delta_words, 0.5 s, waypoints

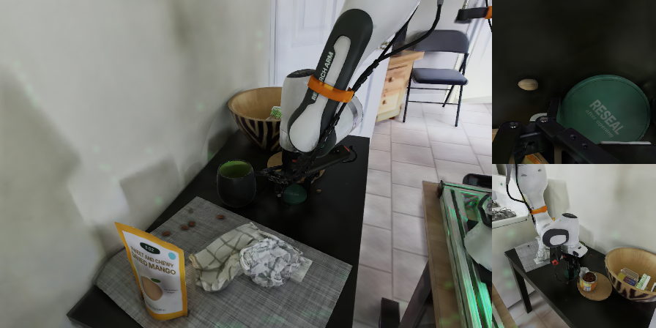R 110 528 634, -1 100 0, -86 0 -50, 89. Camera 531, -2 55 84, 100 4 0

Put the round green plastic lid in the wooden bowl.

R left 4 down 2 away 8 tipright 1 close 42
